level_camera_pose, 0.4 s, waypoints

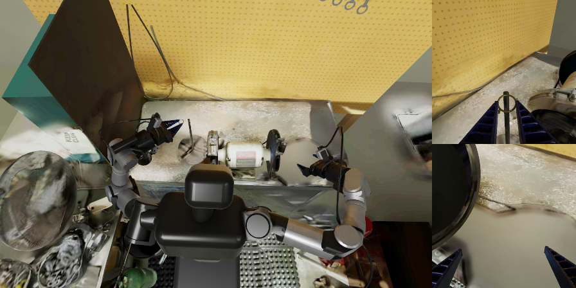R 477 1081 477, -40 62 68, 86 1 50, 103. L -149 900 577, 74 16 66, 66 0 -75, 24. Camera 1256, 2 89 46, 100 -2 0
R619770369460562568586501550103 L463725394574516566566500425024

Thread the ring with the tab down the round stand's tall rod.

L469728400574516565566500425017
